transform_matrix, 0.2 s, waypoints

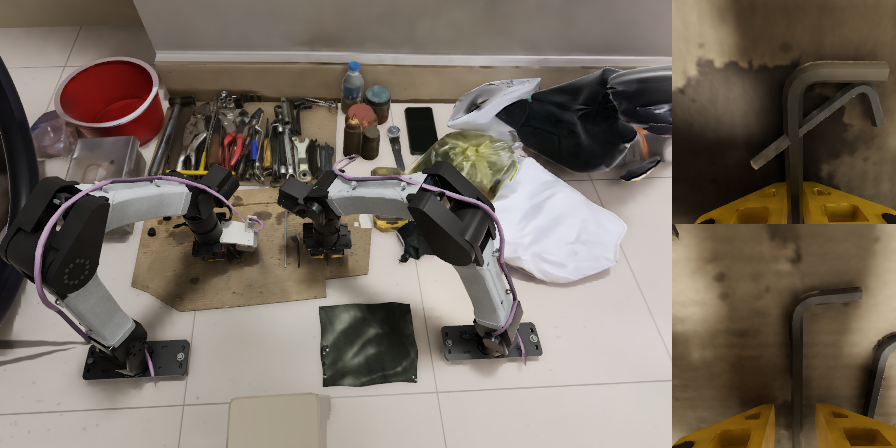R 219 -30 20, -1 1 -100, 0 -100 -1, 17. L 239 220 16, 0 0 -100, -100 -3 0, 6. Camera -180 -24 863, 49 -3 -87, -5 -100 1
right matrix: 1.000 0.004 -0.012 0.219 0.004 -1.000 0.011 -0.030 -0.012 -0.011 -1.000 0.020; gripper: 0.017
left matrix: 0.027 -1.000 -0.002 0.239 -1.000 -0.027 0.004 0.220 -0.004 0.002 -1.000 0.016; gripper: 0.006

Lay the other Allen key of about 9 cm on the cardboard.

right matrix: 0.999 -0.003 0.042 0.223 -0.006 -0.996 0.088 -0.029 0.042 -0.088 -0.995 0.055; gripper: 0.018
left matrix: 0.027 -1.000 0.000 0.253 -1.000 -0.027 -0.001 0.216 0.001 0.000 -1.000 0.017; gripper: 0.002
